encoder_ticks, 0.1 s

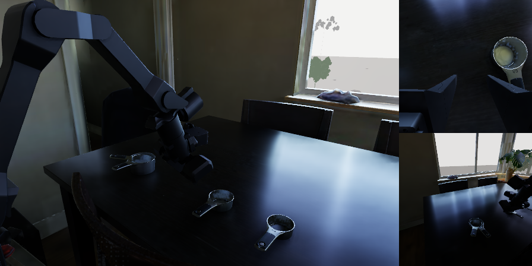R joints 1 117 71 -21 1 15, 447 7 71, 39 -1 -92, -22 -97 -8, 47. Camera -13 -424 405, 72 62 -32, 65 -76 0
2064,3384,2859,1806,2061,2215,47

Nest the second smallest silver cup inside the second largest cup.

1990,3338,2767,1881,2028,2084,46
